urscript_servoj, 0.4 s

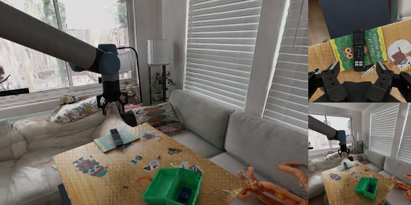R joints -164 -69 96 -117 -90 -67, 539 295 152, -1 0 -100, 99 -12 -1, 70. Camera 322 -485 488, 45 82 -35, 87 -49 -2
servoj([-2.8624, -1.2088, 1.6803, -2.0402, -1.5665, -1.1752])
rq_move(45)

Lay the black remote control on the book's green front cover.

halt
